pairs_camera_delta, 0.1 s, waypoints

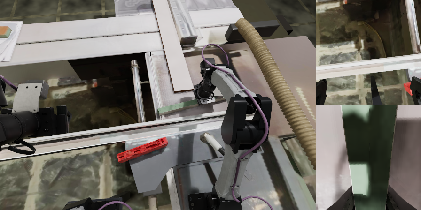R 206 -16 802, -3 43 90, 27 87 -41, 26. L -298 35 447, -7 -7 100, 100 -5 7, 90. Camera 708, 3 -42 -90

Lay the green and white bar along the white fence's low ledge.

R: position x=+0 y=+0 z=+0 rotation rx=+0.1 ry=-0.2 rz=-0.4 grip=-9
